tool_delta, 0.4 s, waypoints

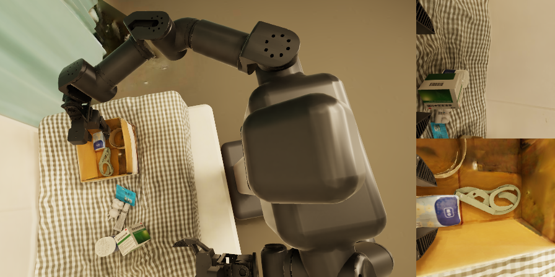R -434 865 203, -7 95 -31, -99 -12 -12, 54. L -122 776 -222, -97 24 -1, -2 -1 100, 94. Camera 953, 0 97 22, 100 0 0

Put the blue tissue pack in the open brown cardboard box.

R523514458498501509507
